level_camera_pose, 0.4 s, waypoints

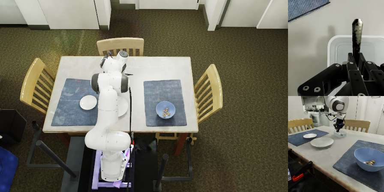R -240 1513 1159, -30 95 10, 37 2 93, 11. Camera 1563, 1 84 54, 100 -1 0
R440878540470595510537502593011

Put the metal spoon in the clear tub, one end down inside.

R440881542470595512537500593000
